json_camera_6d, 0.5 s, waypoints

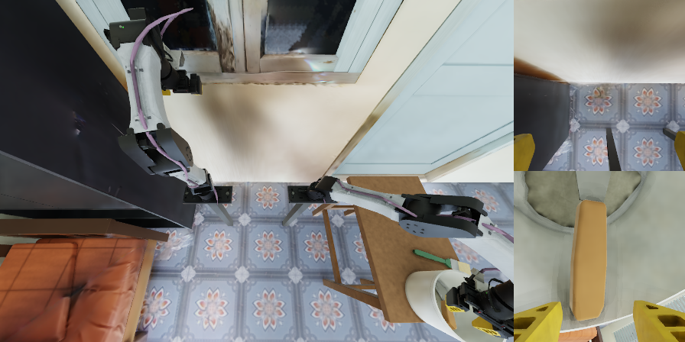R 611 426 491, -8 80 59, 73 45 -51, 47. L -262 -279 586, -2 -2 100, 100 -2 2, 94. Camera 770, 1 -45 -89
{"right": {"position": [0.611, 0.426, 0.491], "rotation": [0.677, -0.395, 0.621, 0.731, 0.452, -0.511], "gripper": 0.047}, "left": {"position": [-0.262, -0.279, 0.586], "rotation": [-0.021, -1.000, -0.022, 1.000, -0.021, 0.017], "gripper": 0.094}}

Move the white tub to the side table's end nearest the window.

{"right": {"position": [0.605, 0.397, 0.476], "rotation": [0.667, -0.445, 0.598, 0.742, 0.469, -0.479], "gripper": 0.040}, "left": {"position": [-0.262, -0.279, 0.586], "rotation": [-0.021, -1.000, -0.022, 1.000, -0.021, 0.017], "gripper": 0.094}}
